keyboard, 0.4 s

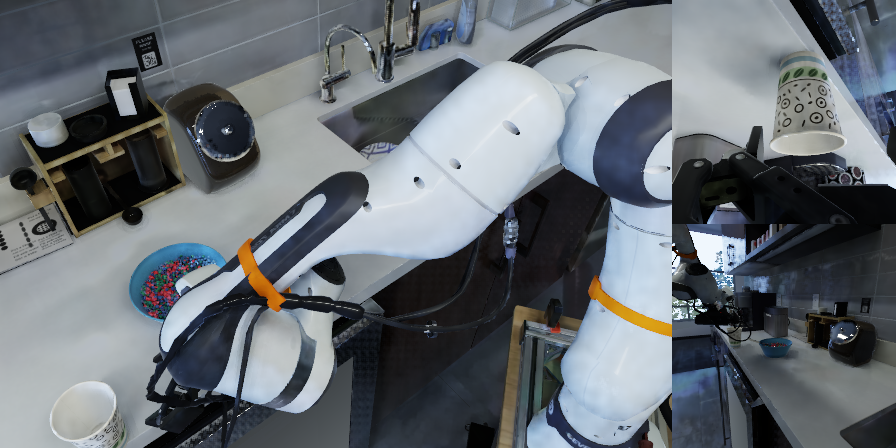R -249 714 351, -68 72 -9, 11 -2 -99, 88. Camera 1022, 0 73 68, 100 0 0

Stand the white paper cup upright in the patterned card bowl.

> a9 f10 s2 x1
